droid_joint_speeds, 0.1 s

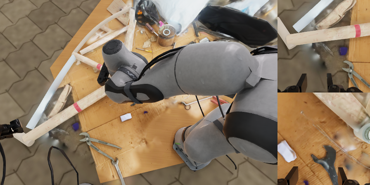R joints 13 -8 14 -148 3 136 -24, 372 -115 160, -5 -3 -100, 75 -67 -2, 62. L joints 5 -52 -1 -153 -1 111 4, 327 327 362, 17 0 -98, 0 -100 0, 33. Camera 57 -29 951, 32 -17 -93, -46 -89 0

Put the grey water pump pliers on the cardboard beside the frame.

[0.14, 0.00, 0.20, -0.02, 0.02, 0.04, 0.27, 0.30, 0.00, 0.00, 0.00, 0.00, 0.00, 0.00, 0.00, 0.62]
